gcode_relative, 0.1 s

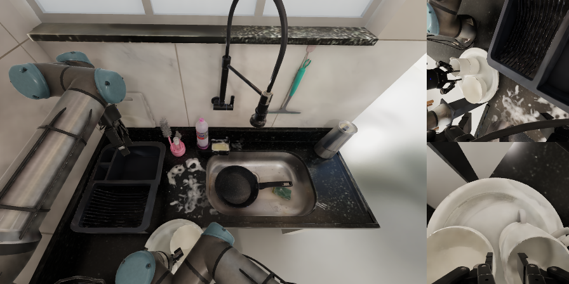R 153 112 127, 0 -1 -100, -57 82 -1, 35. L 501 266 360, -46 -30 -84, 77 34 -54, 87. Camera 190 -42 866, 57 -1 -82, 0 -100 1

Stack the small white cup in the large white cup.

T1 G91 G1 X3.8 Y0.0 Z17.5 A0.0 B0.0 C0.0 S74.7
T2 G91 G1 X0.0 Y0.0 Z0.0 A0.0 B0.0 C0.0 S87.6
